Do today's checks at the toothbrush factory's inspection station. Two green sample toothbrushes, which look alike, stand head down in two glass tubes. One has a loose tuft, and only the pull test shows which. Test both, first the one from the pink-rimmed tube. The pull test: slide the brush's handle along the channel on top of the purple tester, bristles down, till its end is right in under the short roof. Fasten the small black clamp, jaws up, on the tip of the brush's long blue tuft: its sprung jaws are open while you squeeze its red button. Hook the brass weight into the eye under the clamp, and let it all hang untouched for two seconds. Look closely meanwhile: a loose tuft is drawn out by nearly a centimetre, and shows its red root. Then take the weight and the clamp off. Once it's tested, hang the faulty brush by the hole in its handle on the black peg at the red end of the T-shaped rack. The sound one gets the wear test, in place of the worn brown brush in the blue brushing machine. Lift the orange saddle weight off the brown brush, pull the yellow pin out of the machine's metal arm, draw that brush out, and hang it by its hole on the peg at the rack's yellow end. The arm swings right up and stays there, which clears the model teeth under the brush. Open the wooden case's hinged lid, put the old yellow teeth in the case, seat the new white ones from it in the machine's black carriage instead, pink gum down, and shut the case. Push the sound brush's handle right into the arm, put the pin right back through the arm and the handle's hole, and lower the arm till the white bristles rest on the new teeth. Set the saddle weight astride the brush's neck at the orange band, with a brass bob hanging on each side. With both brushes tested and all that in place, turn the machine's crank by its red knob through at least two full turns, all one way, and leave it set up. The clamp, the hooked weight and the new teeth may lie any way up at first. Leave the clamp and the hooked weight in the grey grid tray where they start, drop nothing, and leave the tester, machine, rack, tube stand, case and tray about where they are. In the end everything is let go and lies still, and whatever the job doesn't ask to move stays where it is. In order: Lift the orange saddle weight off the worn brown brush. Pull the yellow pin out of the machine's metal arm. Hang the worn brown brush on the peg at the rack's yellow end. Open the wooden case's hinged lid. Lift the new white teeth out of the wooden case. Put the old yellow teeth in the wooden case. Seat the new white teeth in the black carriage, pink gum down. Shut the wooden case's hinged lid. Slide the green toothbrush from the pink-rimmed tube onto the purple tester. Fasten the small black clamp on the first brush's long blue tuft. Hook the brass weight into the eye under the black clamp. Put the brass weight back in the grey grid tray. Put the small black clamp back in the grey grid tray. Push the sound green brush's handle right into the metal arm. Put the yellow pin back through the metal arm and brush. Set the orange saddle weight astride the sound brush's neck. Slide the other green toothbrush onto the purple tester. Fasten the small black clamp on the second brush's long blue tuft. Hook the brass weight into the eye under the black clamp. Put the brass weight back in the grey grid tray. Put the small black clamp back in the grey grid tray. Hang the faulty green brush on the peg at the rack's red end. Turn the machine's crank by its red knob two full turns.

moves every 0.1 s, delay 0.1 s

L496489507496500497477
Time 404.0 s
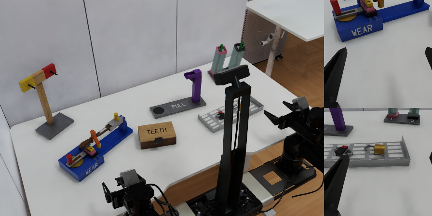C540 R601700493450504587587500550097 L459706415452516586588506547097

L493479513491500494477
L485476526485499491488
L479479536482499489500
L475490539482497489500
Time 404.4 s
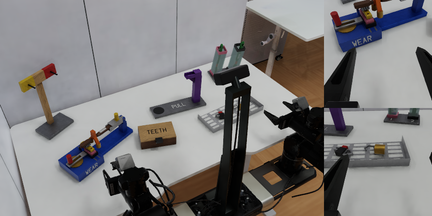C540 R601700493450504587587500550097 L456696420453525585588506547075

L477496541484498489500
L485502540485501490500
L484505535487493490500
L486505533488489489500
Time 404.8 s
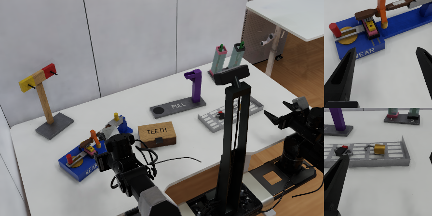C540 R601700493450504587587500550097 L448691433452543577586503551075

L492505534488491489500
L491504531489489491500
L495505521492493494500
L497506518493495495500
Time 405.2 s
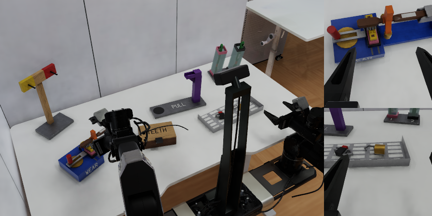C540 R601700493450504587587500550097 L443691444448557563577499564075

L495504515493493495500
L495501517494493495500
L496504514495495496500
L497504511496496497500
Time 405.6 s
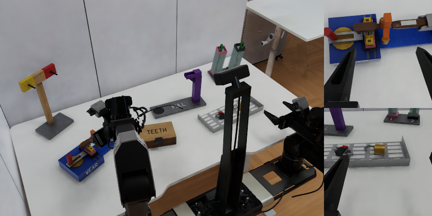C540 R601700493450504587587500550097 L441690450446564555570499571075

L498503508496496497500
L498502508496496497500
L497502508497496497500
L497503508497496498500
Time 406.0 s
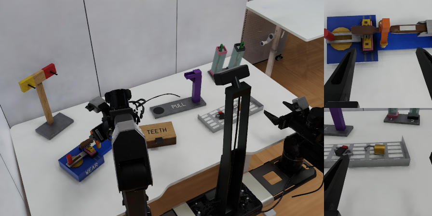C540 R601700493450504587587500550097 L441690453446568550567498574075

L498503506497497498500
L500504504497499499500
L500503502
L500503500
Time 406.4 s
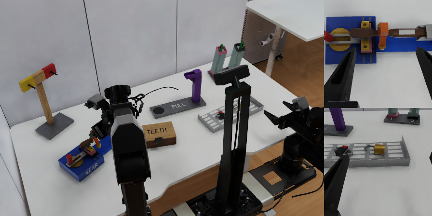C540 R601700493450504587587500550097 L440690455445570547565500576075

L500502500
hold
L500502500
hold
hold
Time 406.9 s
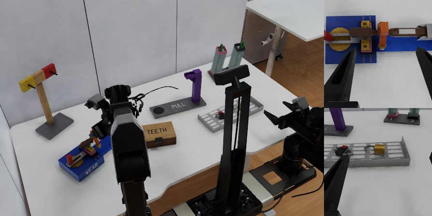C540 R601700493450504587587500550097 L440691455446570546565500576075

hold
hold
L493510505500499500461
L487518510499499500461
L488519507497500500475
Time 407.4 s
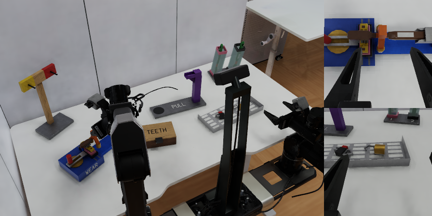C540 R601700493450504587587500550097 L438693457445569547564499577042

L490518506497500500494
L490516507
L491515506
L492514504
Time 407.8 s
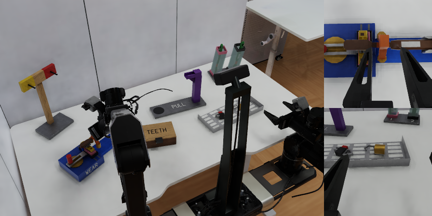C540 R601700493450504587587500550097 L434698460445570546564501577036

L494511503
L495509502498500500500
L495508502
L495508503
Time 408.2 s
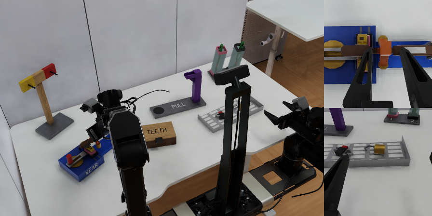C540 R601700493450504587587500550097 L432701462444570545564502577036

L495508503
L496508502
L497506500
L499504499
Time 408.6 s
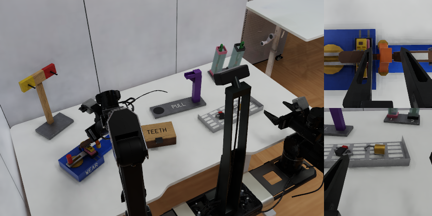C540 R601700493450504587587500550097 L431702463444570545564502577036

L499502499500500500469
L499502499500500500469
L500502498499500500484
L500502498499500500494
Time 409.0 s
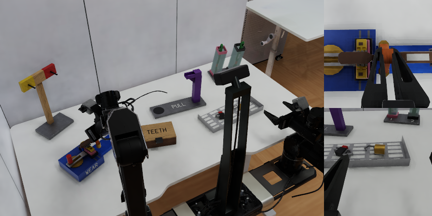C540 R601700493450504587587500550097 L431703463444570545564502577012

L500501499499500500494
L500501499499500500494
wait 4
L500486499
L500472499501500500490
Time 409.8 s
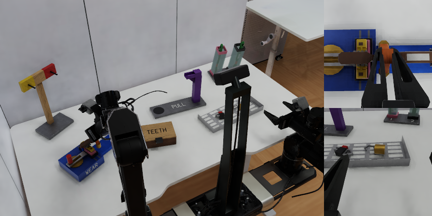C540 R601700493450504587587500550097 L431702462445571543564503577012

L499460502503500501490
L499456503504500502490
L499469503504500502490
L499483503504500501490
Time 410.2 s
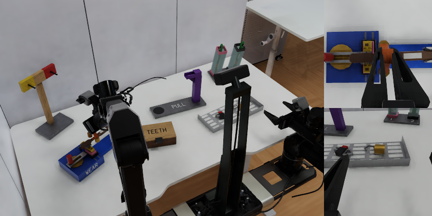C540 R601700493450504587587500550097 L431691462445571543564503577012

L500492502
L499493503
L499493503503500501490
L499493503503500501490
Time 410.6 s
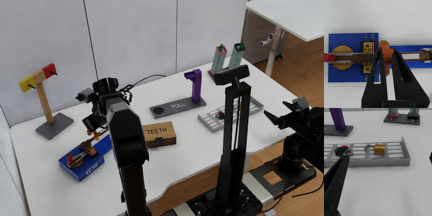C540 R601700493450504587587500550097 L431691462445572543564503577012

L500494502
L500496501
L500498501
hold
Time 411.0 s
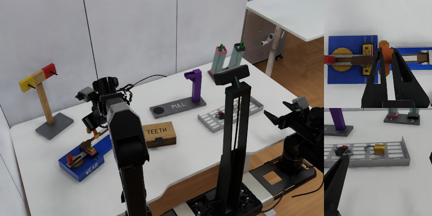C540 R601700493450504587587500550097 L431689462444570544564502577012

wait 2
L504500487500502500490
L507501473
L509501462500502500490
L509500460501503500490
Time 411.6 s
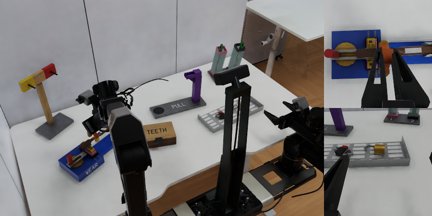C540 R601700493450504587587500550097 L433690455446571546566503575012

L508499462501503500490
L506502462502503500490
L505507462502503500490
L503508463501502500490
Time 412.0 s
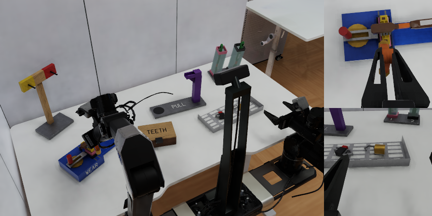C540 R601700493450504587587500550097 L435691443449570549571501571009

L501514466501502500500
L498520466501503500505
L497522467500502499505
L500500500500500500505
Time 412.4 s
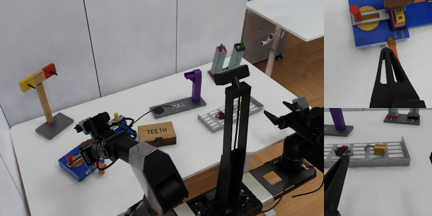C540 R601700493450504587587500550097 L436698430453570554576500565000

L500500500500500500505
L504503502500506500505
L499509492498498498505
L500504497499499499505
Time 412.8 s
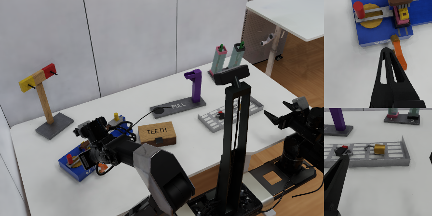C540 R601700493450504587587500550097 L435697430453569555576500564000

L501503499499500499505
L501503499499500499505
L500490500498497496540
L498476501496494493540
L508487503497493496528
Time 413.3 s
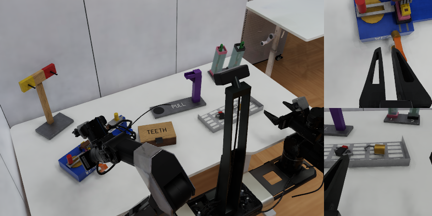C540 R601700493450504587587500550097 L436694429454572552574499567024

L520509502497493498509
L529522500497497497500
L524515500498500499500
L517514500
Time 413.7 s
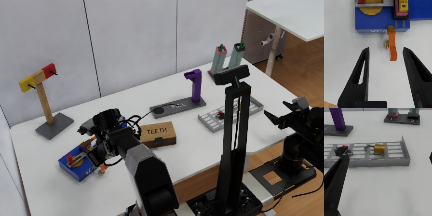C540 R601700493450504587587500550097 L442696430450575544565498576043

L513514500500501500500
L510513499
L508511499
L506509499500501501500
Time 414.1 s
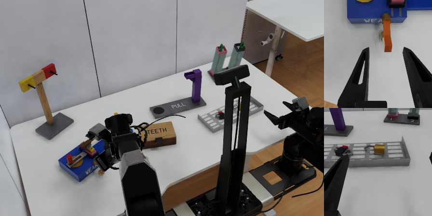C540 R601700493450504587587500550097 L446701430450574545565498576043

L506508499
L506507500
L506507500500500500500
L505508499
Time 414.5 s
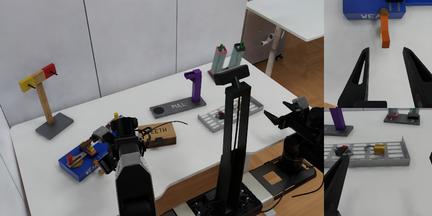C540 R601700493450504587587500550097 L448703429449574545565498576043

L504506499
L501503499
hold
hold
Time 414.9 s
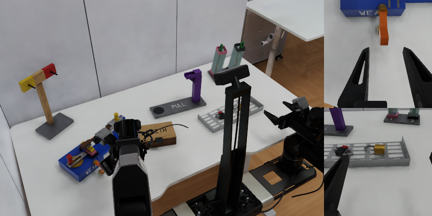C540 R601700493450504587587500550097 L449704429450574545565498576043

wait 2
L497511503500500501489
L494518505499500501489
L495518501498499501494
L495515502
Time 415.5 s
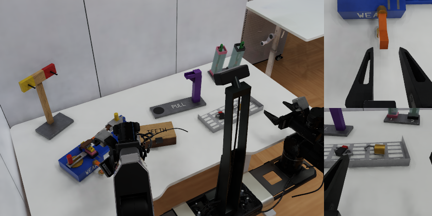C540 R601700493450504587587500550097 L447709431449573546565498576032

L495514503
L494514503
L496511501
L496508501
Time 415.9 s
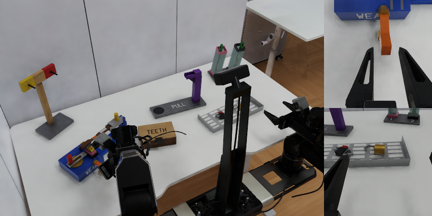C540 R601700493450504587587500550097 L445712432448572545565499576032

L496507502
L496508503
L496509502
L496509502
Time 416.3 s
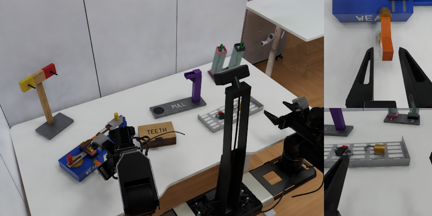C540 R601700493450504587587500550097 L444714433448572546565499576032

L497506501
L499504500
L500502500498500500473
L500502499498500500473
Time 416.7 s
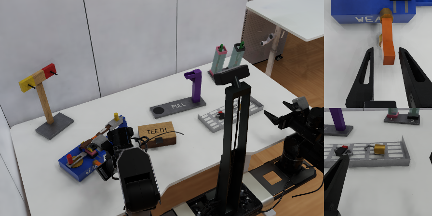C540 R601700493450504587587500550097 L443716434448572545565499576019

L500501500499500499486
L500501500499500499494
L500501500499500500494
L500501500499500500494
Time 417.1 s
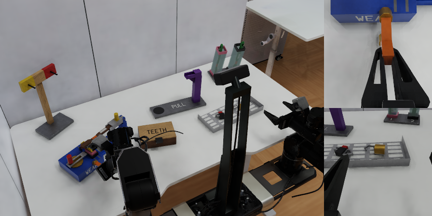C540 R601700493450504587587500550097 L443716434448573545565500576012

hold
hold
hold
hold
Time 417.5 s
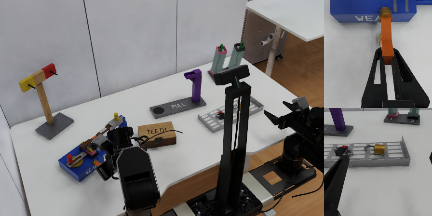C540 R601700493450504587587500550097 L443716434448573544565500576012

L500490501
L499481501501500500490
L499473502
L499470503504500501490
L499478503504500502490
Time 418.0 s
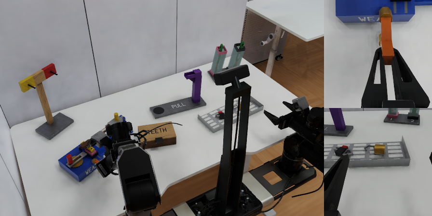C540 R601700493450504587587500550097 L444711433449575542565502576012

L499488502503500502490
L500495500
L500495501
L500495501
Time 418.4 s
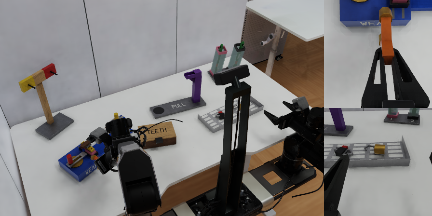C540 R601700493450504587587500550097 L443708433448574542565502576012

L499495501
L499496501
L500497501
hold
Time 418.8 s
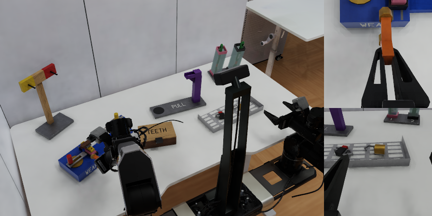C540 R601700493450504587587500550097 L443707434448573544565501576012

hold
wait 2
L499501497497500495490
L497501493493500491490
L494500489489498488490
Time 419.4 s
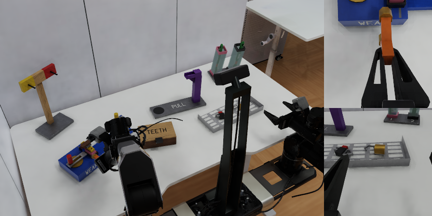C540 R601700493450504587587500550097 L444707433452576543566500575012

L494502488487498486490
L493503488486498485490
L492503487486497484490
L490504487486497484490
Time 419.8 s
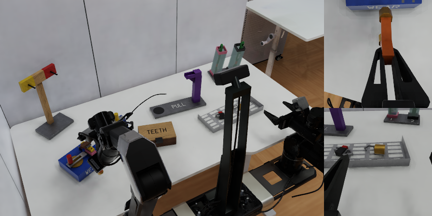C540 R601700493450504587587500550097 L443707428467590529566500575012

L489505487486498484490
L488506486486498483490
L487507486486498483490
L484508486486497483490
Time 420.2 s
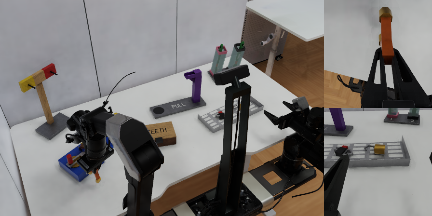C540 R601700493450504587587500550097 L438707422488599510566500576012

L484509486486498483490
L489508491491498489490
L492511494494498492490
L495512494495499493490
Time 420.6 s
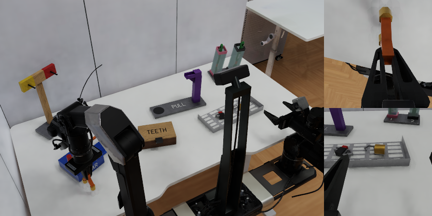C540 R601700493450504587587500550097 L434709418503600497564501576012

L494512494495499493490
L497509496496500495490
L499508498498500497490
L501508499
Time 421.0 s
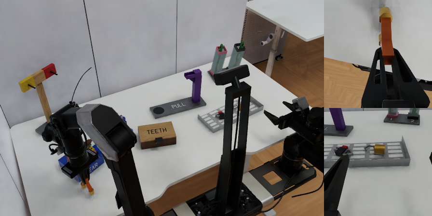C540 R601700493450504587587500550097 L432713417508599493564500577012

L502509499
L503510498
L503510499
L502507499
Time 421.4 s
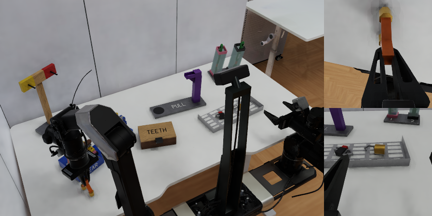C540 R601700493450504587587500550097 L432715417507600493564500577012

L502504498
L502503499
L502503499499500498522
L502503499499500499522
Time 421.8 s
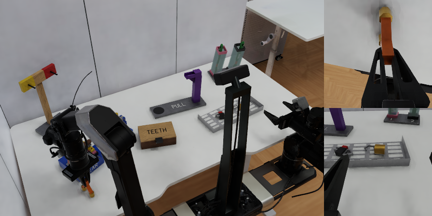C540 R601700493450504587587500550097 L432716417507599493564500577017

L502502499499499499516
L502502499
hold
hold
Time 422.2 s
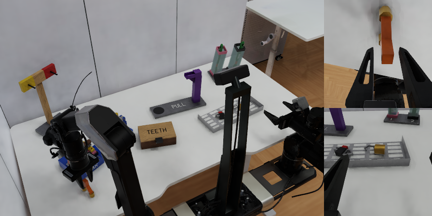C540 R601700493450504587587500550097 L432716417508599493564500577033

hold
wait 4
L500486502501500500500
L499472504502501501500
L500471514506501507509
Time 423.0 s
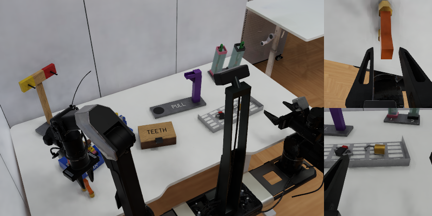C540 R601700493450504587587500550097 L433712417510599492564500577033

L505478521509500511509
L511485528512501514505
L512488531514502516500
L515490531514503517500
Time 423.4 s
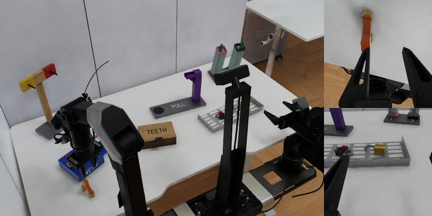C540 R601700493450504587587500550097 L435707427493600506562500578041

L515490531514502517500
L517490532514503516500
L517490532514503516500
L517490532514503516500
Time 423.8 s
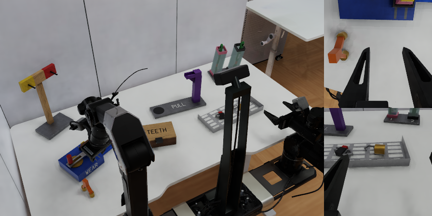C540 R601700493450504587587500550097 L440704438473594521562500579041

L517490532513503515500
L517492533513503514500
L517494533513503514500
L517495532512503515500
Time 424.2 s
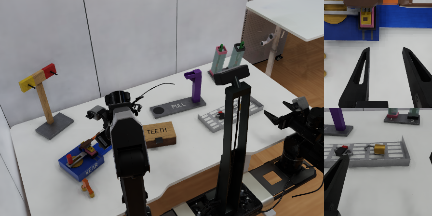C540 R601700493450504587587500550097 L445700453452578539562499578041

L518495532512503515500
L518496533511503514500
L517497531510502513500
L511500520506501508500
